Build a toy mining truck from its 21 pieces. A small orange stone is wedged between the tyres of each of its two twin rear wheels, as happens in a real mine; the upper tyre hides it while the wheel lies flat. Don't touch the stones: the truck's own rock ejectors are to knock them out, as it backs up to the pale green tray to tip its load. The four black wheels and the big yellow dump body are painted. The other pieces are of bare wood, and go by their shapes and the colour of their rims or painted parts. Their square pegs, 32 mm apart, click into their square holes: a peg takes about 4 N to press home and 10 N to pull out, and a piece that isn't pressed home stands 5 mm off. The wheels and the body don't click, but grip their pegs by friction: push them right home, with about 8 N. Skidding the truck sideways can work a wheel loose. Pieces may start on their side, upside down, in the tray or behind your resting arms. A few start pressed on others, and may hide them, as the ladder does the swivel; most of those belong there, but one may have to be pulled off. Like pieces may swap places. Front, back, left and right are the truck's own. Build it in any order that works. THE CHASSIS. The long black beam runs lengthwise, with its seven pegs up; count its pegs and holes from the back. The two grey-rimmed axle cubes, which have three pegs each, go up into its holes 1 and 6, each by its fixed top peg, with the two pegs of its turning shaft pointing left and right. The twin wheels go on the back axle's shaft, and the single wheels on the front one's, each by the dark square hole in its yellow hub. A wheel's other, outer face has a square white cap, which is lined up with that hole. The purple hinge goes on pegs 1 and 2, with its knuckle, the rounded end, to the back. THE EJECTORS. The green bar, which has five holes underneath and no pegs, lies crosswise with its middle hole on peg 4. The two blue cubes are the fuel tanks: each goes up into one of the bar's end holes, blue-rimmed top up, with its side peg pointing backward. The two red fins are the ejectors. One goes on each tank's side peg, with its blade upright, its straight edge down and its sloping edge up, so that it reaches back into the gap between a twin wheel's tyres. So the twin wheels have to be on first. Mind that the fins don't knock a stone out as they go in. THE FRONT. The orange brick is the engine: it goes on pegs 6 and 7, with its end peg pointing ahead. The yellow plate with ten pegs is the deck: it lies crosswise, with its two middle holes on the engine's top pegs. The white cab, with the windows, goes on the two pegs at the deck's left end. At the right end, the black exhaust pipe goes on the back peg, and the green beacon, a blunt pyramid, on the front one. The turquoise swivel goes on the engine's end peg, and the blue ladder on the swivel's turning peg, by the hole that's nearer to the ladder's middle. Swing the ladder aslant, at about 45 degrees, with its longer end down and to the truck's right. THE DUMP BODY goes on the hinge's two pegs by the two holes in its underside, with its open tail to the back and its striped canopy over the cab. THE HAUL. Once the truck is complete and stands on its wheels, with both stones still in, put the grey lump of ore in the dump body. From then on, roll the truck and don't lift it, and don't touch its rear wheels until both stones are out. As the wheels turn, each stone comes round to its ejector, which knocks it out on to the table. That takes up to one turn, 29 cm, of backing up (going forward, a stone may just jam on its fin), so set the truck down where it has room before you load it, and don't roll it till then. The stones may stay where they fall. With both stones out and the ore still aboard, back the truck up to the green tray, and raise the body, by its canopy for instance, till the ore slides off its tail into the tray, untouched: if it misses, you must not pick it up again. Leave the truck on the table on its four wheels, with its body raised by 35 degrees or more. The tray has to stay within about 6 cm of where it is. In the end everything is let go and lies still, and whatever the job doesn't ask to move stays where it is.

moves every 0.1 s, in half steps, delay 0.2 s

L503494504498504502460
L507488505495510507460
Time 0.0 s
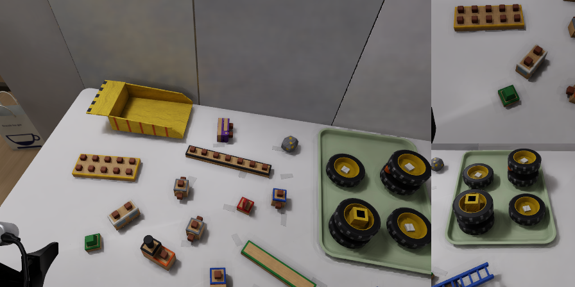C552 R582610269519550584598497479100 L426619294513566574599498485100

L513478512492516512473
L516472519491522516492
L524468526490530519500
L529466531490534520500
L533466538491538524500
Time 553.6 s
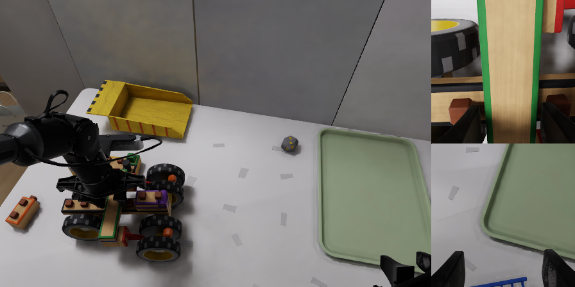C552 R570622292497572570600497508051 L446650329503600499600497499039

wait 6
R498504500497504505507 L498484498
R496510501494506509507 L498472498
R494516501489512515500 L487448495
R490522502483516518500 L478430490498502502500
R490524500482520520500 L452450486500506502500
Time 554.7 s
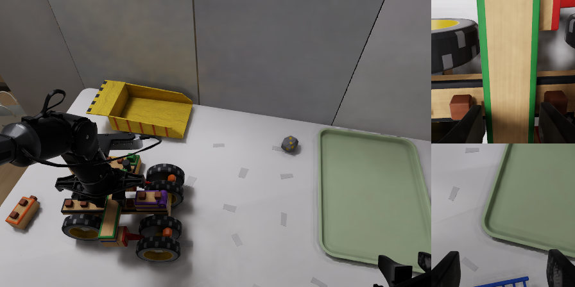C552 R570622292497572570600498506057 L446649329503600500600497499036

R492524500479520519500 L429480482501512504500
R494520499481520516500 L421500482501514504500
R494518501482518514500 L417512483499516506500
R494518499482520514500 L416516487499516506500
R496518499482520512500 L414518491499518506500
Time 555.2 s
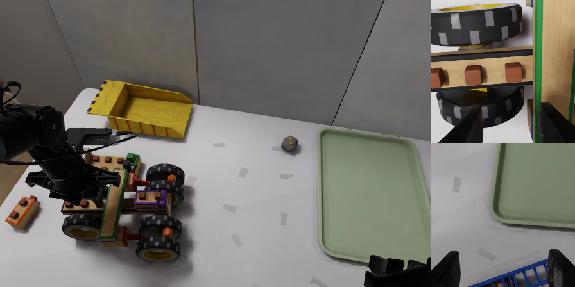C552 R568627292495579561599513491057 L435642325502600499600498494036

R496520499480520512500 L412518500501518504521
R496520499480520512500 L411518504499518504521
R494520499480520512500 L411520506499518504510
R491520498480524512500 L412522510497518505500
R491520496480524512500 L412520517499518504500
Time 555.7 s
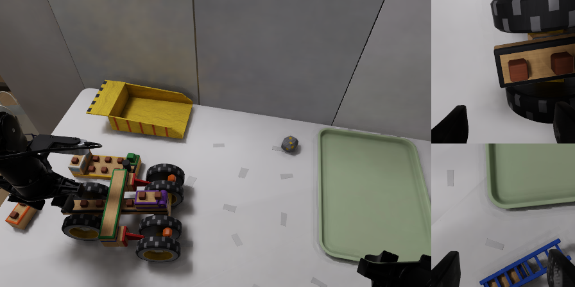C552 R567632292495586552594521474057 L417645324501600499599499485056

R491518496480524512500 L419516521498516502500
R495522497480524510500 L417514526501514504500
R493524495476528511500 L416514528501514504500
R493520495482522510500 L437510521501510504500
R491520494480526510500 L445512520501510504500
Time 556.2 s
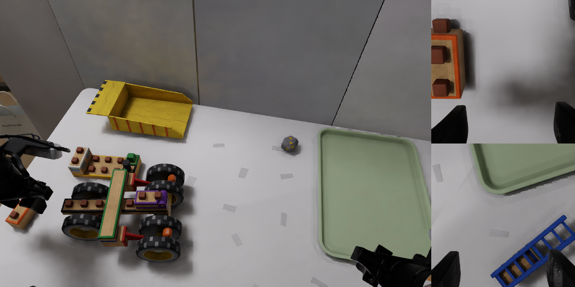C552 R566636291495591541586525455057 L401649327500600498597499476056

R490522492478528511500 L445516520501508504500
R489528488474534512500 L453524518501506504500
R489528486471538510500 L463528516
R489528486471538508500 L478520511
R489528486471540508500 L485510507
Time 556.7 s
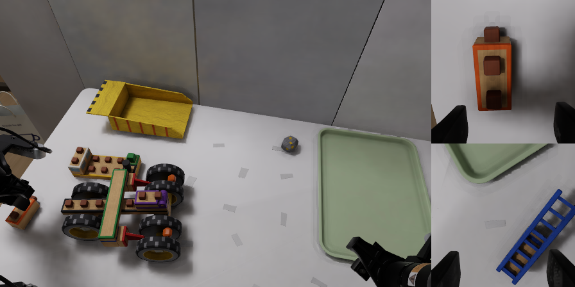C552 R565641289496596529573523435057 L391653331499600499596500471056

R489528486473540506500 L489502506
R488528484472540504500 L491500504
R490526482474538501500 L493500504
R492524481474538501500 L494500501
R492522483478532501500 L496500501
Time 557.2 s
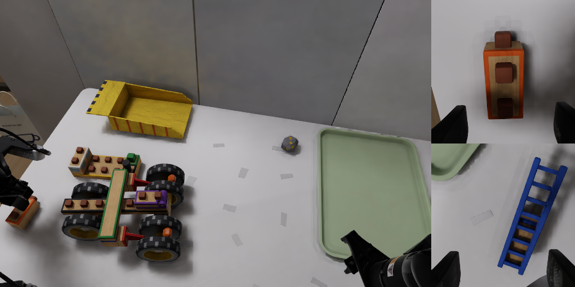C552 R563647287497599512550512415057 L389655332499600499596501471056

R492520483479530498500 L496500501
R493520485483522497500 L496500501
R496518489485518499500 L496500501
R496518491487512499500 L496500501
R496518493491508498500
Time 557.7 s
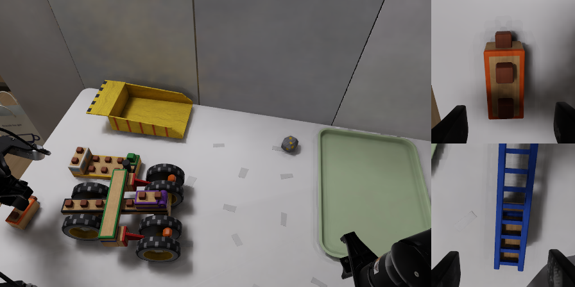C552 R561651284498600502532502405057 L389655332499600499596501471056

R497520495494506499500
R497520496496504499500
R499516494
R500512492
R500508490
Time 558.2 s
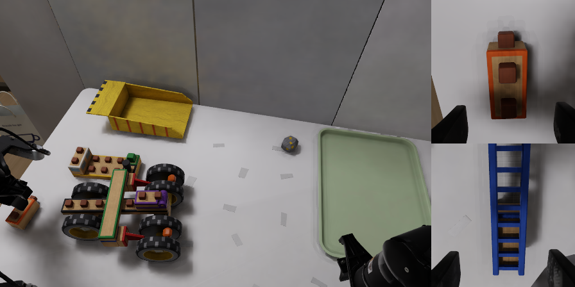C552 R561654284498600498526499403057 L389655332498600499595501470056

R500508490494500499500
R500508490494500499500
R500508490493500497500
R500508490
R500508492
R500506492
R500506492
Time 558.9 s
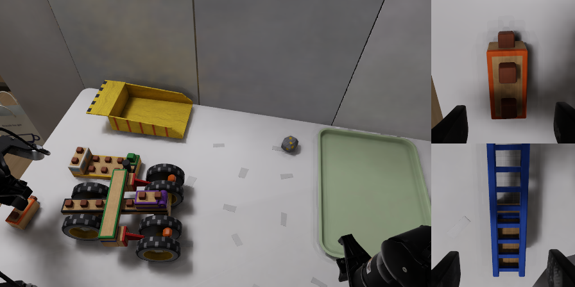C552 R561654284498600498525498403057 L389655332498600499595501470056

R500506492
R501506494
R501506494
R500506492
R500506492
R500506492
R500506492
R500506492
R501504494
R501504494
R501502496
R499502496
R499516496500500500500 L498516500
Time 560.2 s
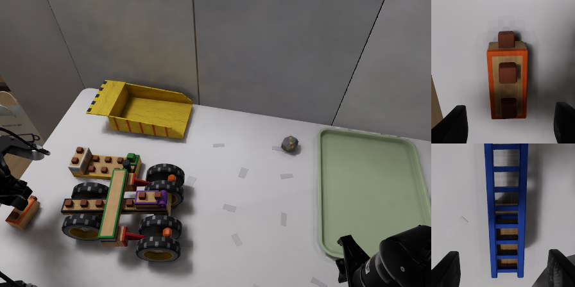C552 R561655283499600497525497403057 L389655332498600499595501470056

R500528498 L498530500
R502544498 L498544500
R502552500500498500500 L502554498500498500500
R502552500 L504554497
R502548502 L504550497
R502540502 L504540497
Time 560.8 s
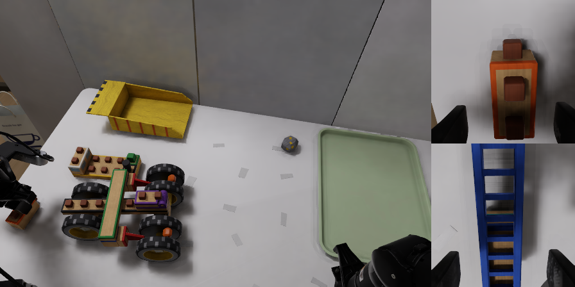C552 R561661282499600495525496403057 L388660333498600499596502470056

R502534502 L505534497
R505526503 L505528495
R504520501 L505524495
R504512501 L505516495
R504506501 L507508494
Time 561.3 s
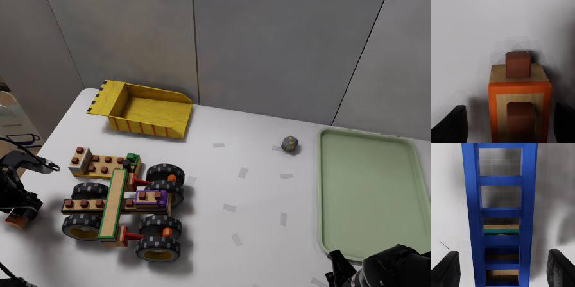C552 R560669282498600496526496403057 L388668333498600499596502471056

R506504501500500498460 L507504494500500498460
R506502499500498498460 L507504494500500498460
R504502499500498498460 L507504494500500498460
R504502499500498498470 L507504494500500498470
R506502499500498498470 L507504494498500498470
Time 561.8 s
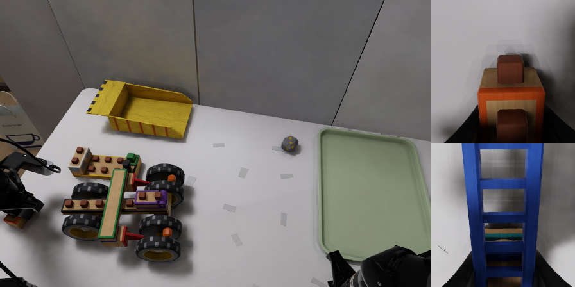C552 R560671282498600496526496403031 L388670333497600500596502471031

R506500501502500498470 L507504494500500498470
R506490501 L507494492
R504480501500498498490 L507484492
R504464501 L507470492
R504452501 L507456494
R503450504 L505452495
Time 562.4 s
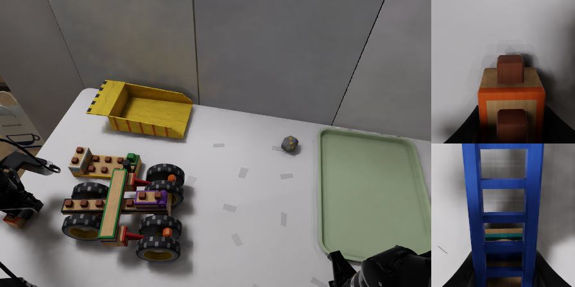C552 R560670282499600495525496403031 L388669333497600500595502470031

R503452504 L504454497
R501468504 L504468499
R501480504 L504480499
R499488504 L504488499
R499488506 L502492500
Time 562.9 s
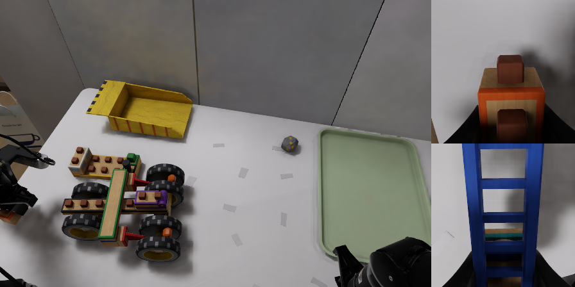C552 R561663282500600495525495403031 L388662332498600499595502470031

R499490506 L502492502
R499490506 L502492502
R499490506 L502492502
R499490506 L502492502
R499490506 L502492502
R499492504 L502492502
R498494502 L502494500
hold
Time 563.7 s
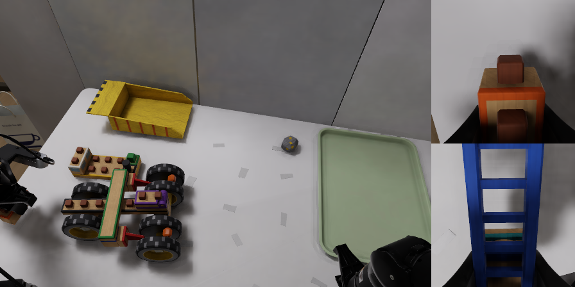C552 R561662282500600495526496404031 L388662332498600499595502470031

hold
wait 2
R489490506499502504490 L508490509502504500490
R480480512498506509490 L512482518506508501490
R460470525496508519490 L528474537513516501490
R445466532493512526490 L544470552518520500490
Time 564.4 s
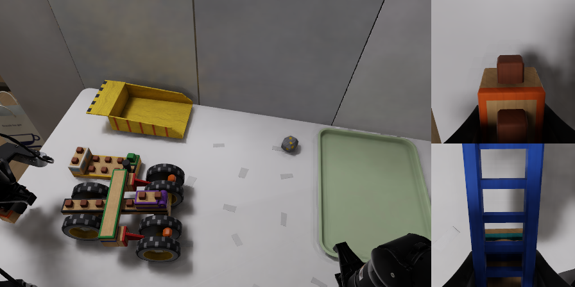C552 R561661283499600495526496403031 L388661332498600500595502470031

R439466539494512532490 L557470559520524500490
R437468540492512532490 L564470560522526499490
R444472536492510530490 L561474555520524500490
R445468538494508530490 L562474552520524498490
R446466542496506531490 L566472551520526498490
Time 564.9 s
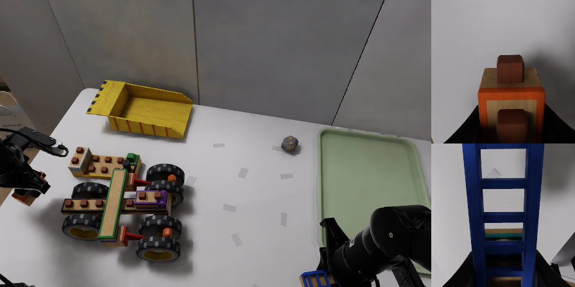C552 R548653291479598495519499402031 L398655341500599511590505457031

R446464544496506531490 L568472551522526497490
R446462546498506531490 L573472546522526497490
R448458546499506533490 L577472543522524497490
R450458545501504533490 L578472541520524496490
R453454547503504532490 L581472534520524496490
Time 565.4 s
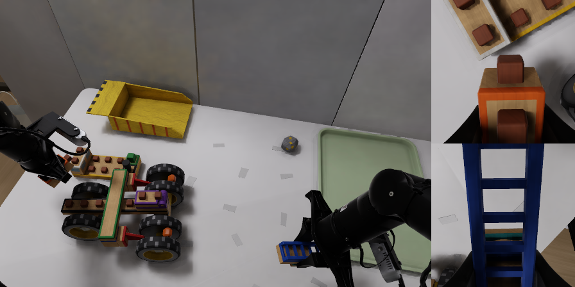C552 R536644300457590495515502401031 L412650350505597523581509442031

R455452548503504532490 L582472530520526496490
R457450550505504532490 L581472528522526495490
R461450547504502530490 L585472523519524494490
R465452546506502529490 L587474516519524494490
R468452543506502527490 L586476512517524492490
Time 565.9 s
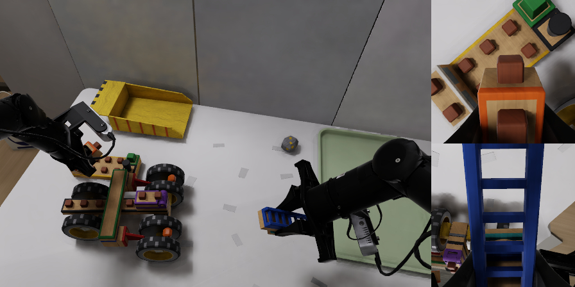C552 R526633310438578500511509401031 L428645355514594532569514429031

R474458540505502525490 L585476507517524492490
R477462536505500523490 L586478500515524493490
R480466533505500522490 L585478496515524493490
R479480527504500518490 L586482490513524493490
R476492521503502514490 L587482486513524493490
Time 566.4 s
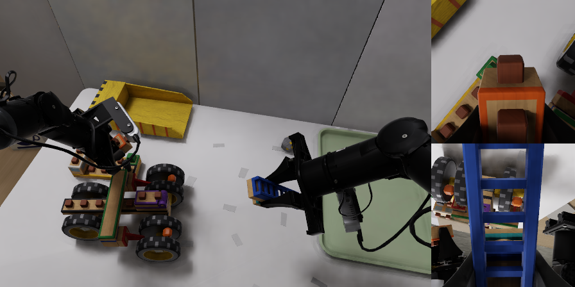C552 R520624318426567504509516402031 L444640357524589538558518420031

R475502518502502510490 L584484482513522493490
R479510515501502506490 L583486476512522491490
R482514514 L582486472511522492490
R484516512 L580486471511522492490
R489514508 L578488465511522492490
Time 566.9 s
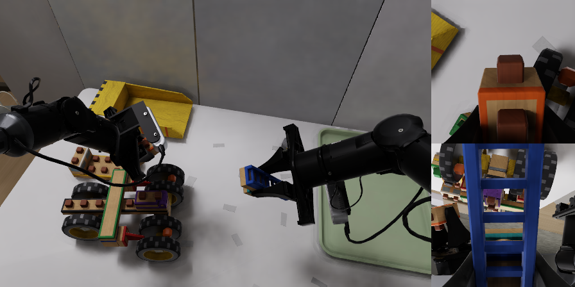C552 R516621321420560505508519402031 L463636353537584539542522412031

R493510508 L575490460509522492490
R497510507 L573492458509522492490
R497510507 L572494452507522492490
R497510505 L569496449507522492490
R497510505 L561498450507520494490
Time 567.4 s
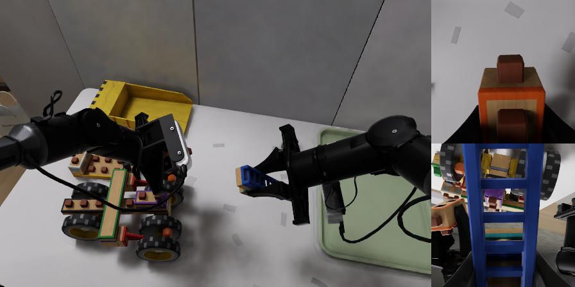C552 R514622322420559506508520402031 L479634345548580536528525407031

R497510505 L555500450505518495490
R497510505 L547502453505516495490
R497510505 L540502459503514495490
R499508504 L531504465504512497490
R498506502 L524504470502510500490
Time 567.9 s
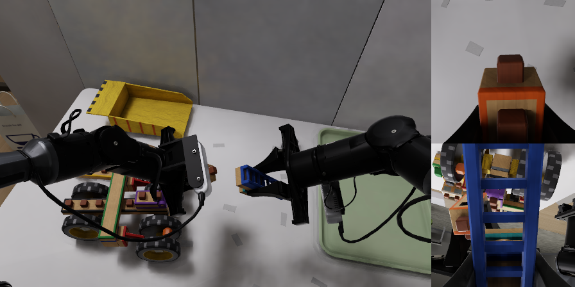C552 R514622322420559506507520402031 L491634335556577530515526405031

R500504500 L519506474502506500490
L516506478502504500490
L511506485
L510504488500502500490
L508506488500502500490
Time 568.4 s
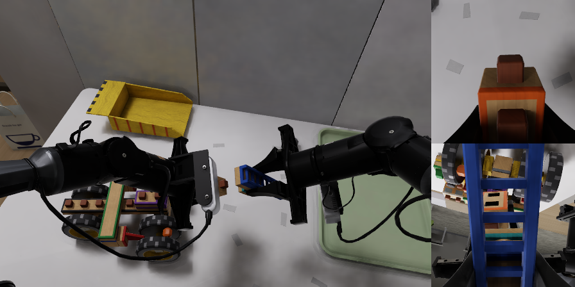C552 R514623323420559506507519402031 L496634329559576526507527404031

L507506486500502498490
L509508484500504500490
L506506489
L503506495
L500506500
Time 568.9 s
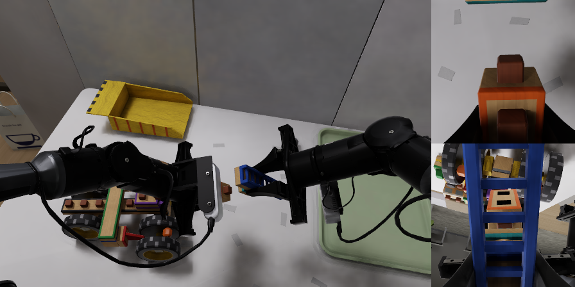C552 R514623323420559506507519402031 L498635326561576524505527404031

L500504500
L500506500
L500506500
L500506500
L500506500
L500504500
L498504500
hold
L498504500
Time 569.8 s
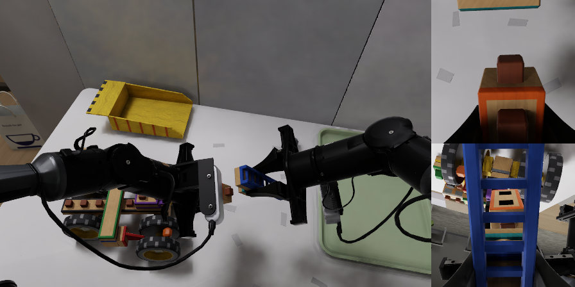C552 R514623323420559506507519402031 L498635326561576524504528404031

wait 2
R493506497
R489510496502502500490
R487512497
R487510497
R485508499
R487506499
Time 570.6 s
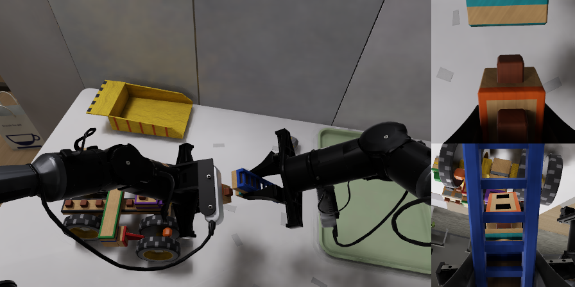C552 R513625322420560507506519402031 L498635326560576525504528404031

R488508501
R488508501
R492506500
R496502499
hold
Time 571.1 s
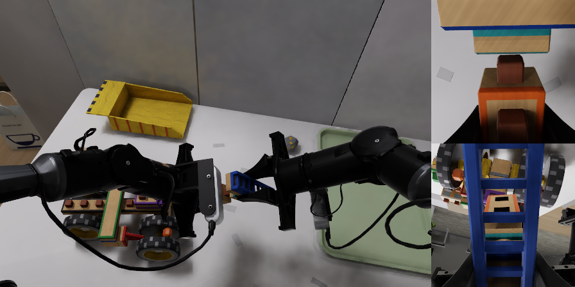C552 R510627322420560507505520402031 L498635326560576525504528404031

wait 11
R500500502
hold
R501500504502500502490
hold
hold
hold
R502502502
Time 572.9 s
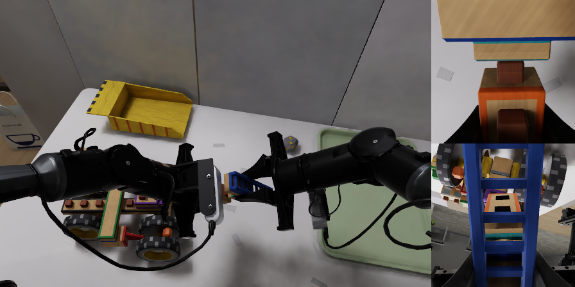C552 R510627322420559508506521402031 L498635326560576525505528404031

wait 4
R504500501
R508498500
R508496500
R510494500
R508496498
R505496495
R501496494
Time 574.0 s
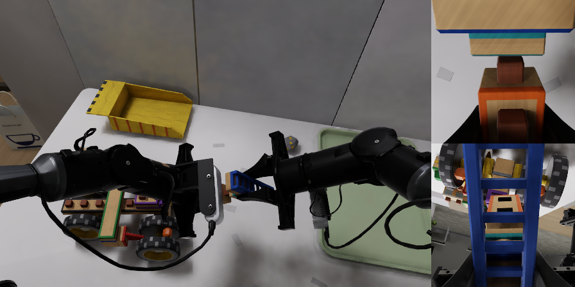C552 R510627323420559508505521402031 L498635326560576525505528404031

R499498494
R497498495
R495500495
R495502495
R495502497
R496502499
R496500499
R496500499
R496498499
R496498499
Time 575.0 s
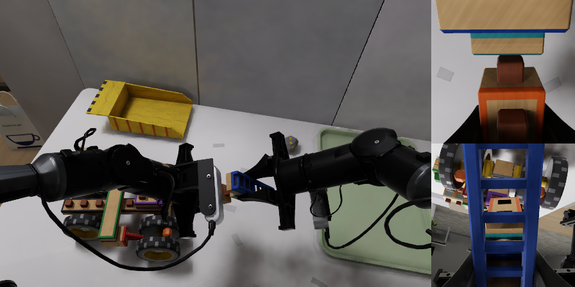C552 R511627323420559508505521402031 L498635326560576525505528404031

R496498499
R496498499
R496498499
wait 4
R500498500
R500496500
R496498501
R494500501
R492502502
R492504502
R493504504
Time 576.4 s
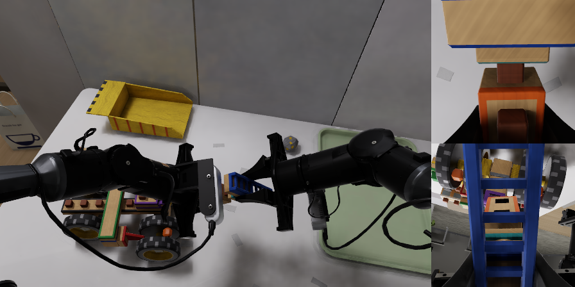C552 R510628322420559507506521402031 L498635326560576525505528404031

R494504501
R496504501
hold
hold
hold
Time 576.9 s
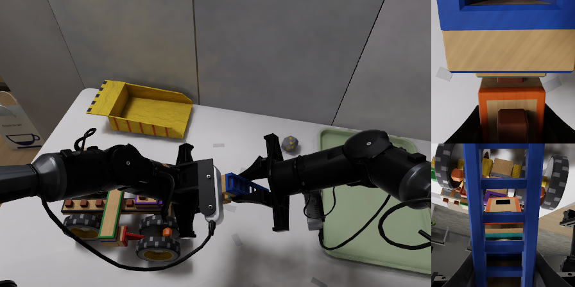C552 R508628323420559508506521402031 L498635326560576525504527404031

hold
R498502500500498498490 L502498500
R496504499 L502496500
R494506499 L504494501500500498490
R493508497 L504492501
R491508498498498500490 L506492501
R491510496 L508490500501500496490
R489512494 L508486500
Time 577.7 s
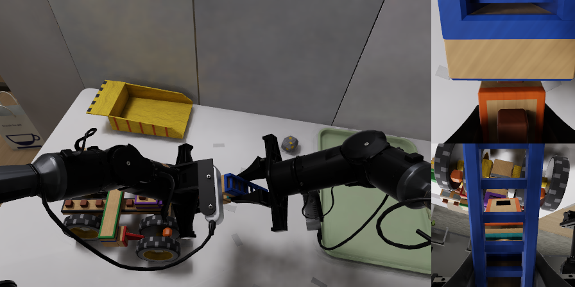C552 R508629323420559508506521402031 L498636326560576524505527404031

R487512495 L510484500
R486512493 L512482499503502495490
R486514493 L512480499503502495490
R488512492 L512482499503502495490
R490510490 L512482499503502495490
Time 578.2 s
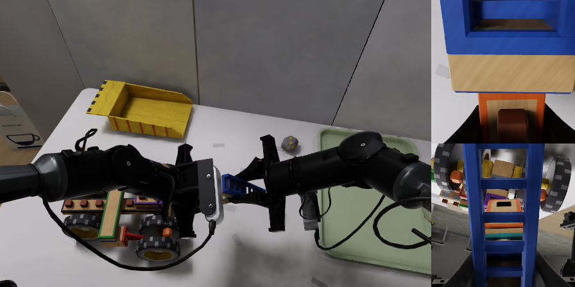C552 R507630323420559508506521403031 L498636326560576525505527404031

R490510492 L512482499503502493490
R490510492 L512482499503502493490
R492510491 L512480499501502494490
R492510491 L514480497
R494506493 L510486498501500496490
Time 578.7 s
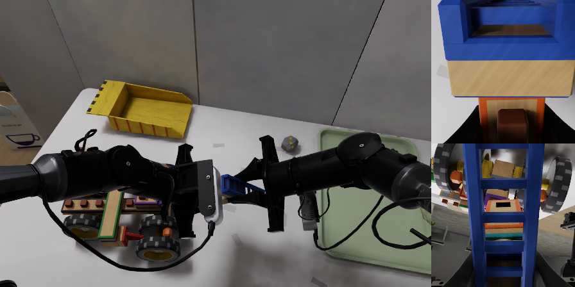C552 R507630323420559508506522403031 L498636326560576525505528404031

R497502495 L505490497500500498490
R497500495498500498490 L505492497
R499498496 L504494497
R502496500500502500490 L502498498
R502496498 L502498498
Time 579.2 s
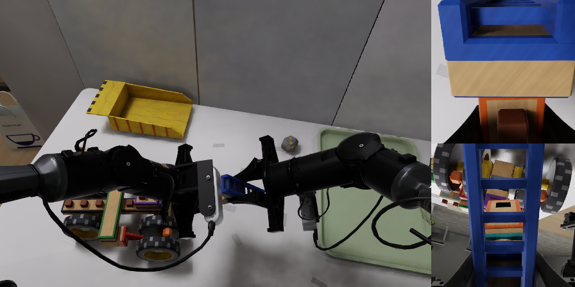C552 R507630323420559508506521402031 L498636326560576525505528404031

R502496498 L502496498
R502496498 L502496498
R502496500 L502496498
R502496500 L502496498
R502496498 L502496498
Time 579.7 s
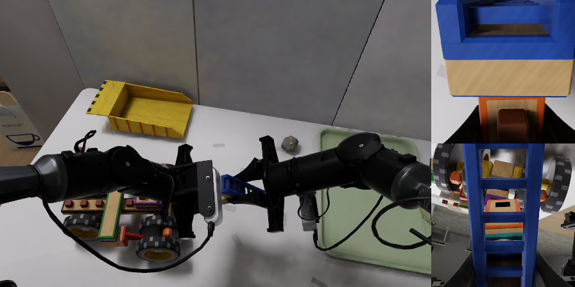C552 R507630323420559508506521402031 L498636326560576525505528404031

R502496498 L502496498
R502496500 L502496498
R502496500 L502496498
R502496500 L502496498
R502496500 L502496498
R502496498 L502496498
R502496500 L502496498
L502496498
L502496498
R502496500494504501490 L502496498
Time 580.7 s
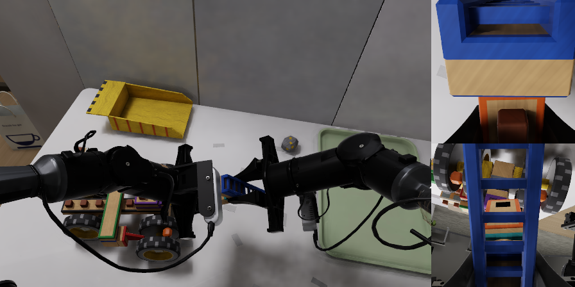C552 R507630323420559508506521402031 L498636326560576525505528404031

R500496500488508502490 L502496498
R500496500482514502490 L502496498
R500496500478516503490
R500496500474520503490
R500496500474520503490
R500496500472522504490
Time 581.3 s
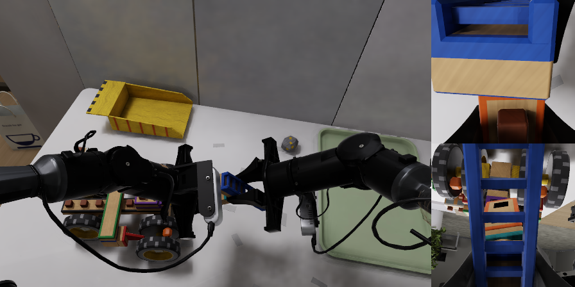C552 R507630323419559508498512401031 L498636326560576525505528404031

R500496502470524504490
R500498502468524503490
R500498502468524503490
R500498502470524502490
R500498502472522502490
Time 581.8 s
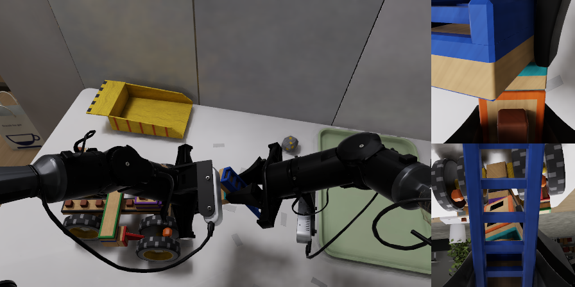C552 R506630323419558509482491402031 L498636326560576525505528404031

R501498504474520503490
R501498504474520503490
R501498504478518503490
R501498504480516502490
R501498504488510501490
